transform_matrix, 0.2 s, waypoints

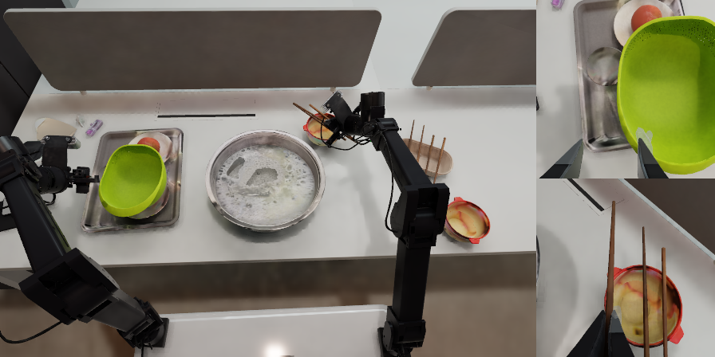R 593 -149 161, 59 54 -60, 76 -62 18, 6. L 316 499 227, 57 0 -82, 1 -100 0, 43. Camera -97 24 915, 54 1 -84, 4 -100 2
right matrix: 0.275 0.762 0.586 0.593 0.569 -0.620 0.540 -0.149 0.775 0.185 -0.604 0.161; gripper: 0.006
left matrix: 0.823 0.006 0.568 0.316 0.004 -1.000 0.005 0.499 0.568 -0.001 -0.823 0.227; gripper: 0.043

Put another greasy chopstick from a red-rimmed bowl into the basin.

right matrix: 0.330 0.720 0.611 0.566 0.523 -0.678 0.516 -0.128 0.786 0.150 -0.600 0.162; gripper: 0.001
left matrix: 0.823 0.006 0.567 0.316 0.004 -1.000 0.004 0.499 0.567 -0.001 -0.823 0.227; gripper: 0.044
